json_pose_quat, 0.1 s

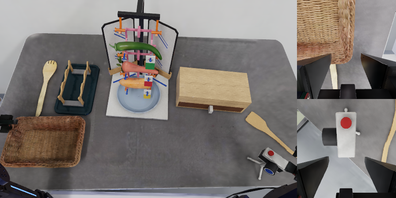R 154 -489 167, -1 -2 -100, 76 -65 1, 61. L 261 500 129, 14 3 -99, -2 100 3, 46. Camera -3 5 860, 48 -3 -88, 2 -100 4
{"right": {"position": [0.154, -0.489, 0.167], "rotation": [0.006, 0.909, 0.417, -0.007], "gripper": 0.061}, "left": {"position": [0.261, 0.500, 0.129], "rotation": [0.071, -0.009, 0.997, 0.017], "gripper": 0.046}}

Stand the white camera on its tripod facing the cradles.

{"right": {"position": [0.158, -0.488, 0.168], "rotation": [0.004, 0.906, 0.423, 0.007], "gripper": 0.062}, "left": {"position": [0.265, 0.454, 0.171], "rotation": [0.160, -0.012, 0.986, 0.052]}}
